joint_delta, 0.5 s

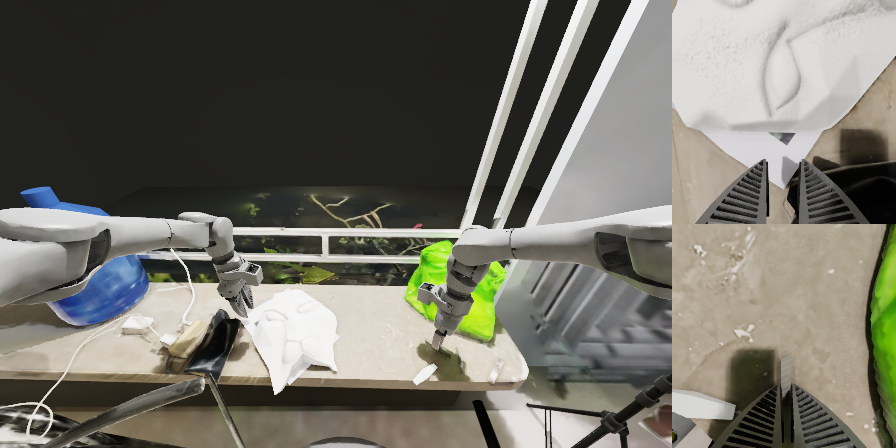R joints 34 -46 -117 -82 74 -58 14, 487 -300 23, 0 0 -100, 71 -71 0, 8. L joints -32 45 113 -61 -14 1 -60, 581 333 72, 3 -7 -100, -98 18 -4, 30. Base. Camera 39 25 732, 86 0 -50, 0 -100 0

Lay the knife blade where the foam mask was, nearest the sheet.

R522487501476506482499496 L500500500500500500500501
